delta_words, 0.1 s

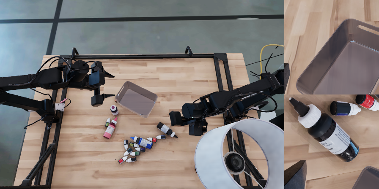R 145 909 250, -51 85 -11, -84 -52 -13, 58. L -152 790 391, 79 60 16, 7 16 -98, 80. Camera 1027, -2 91 40, 100 2 0

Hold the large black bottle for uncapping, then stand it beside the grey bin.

R left 5 down 6 near 2 tipaway 6 ccw 7 tipright 4 close 1 L right 10 down 1 away 8 tipaway 1 cw 1 tipleft 3
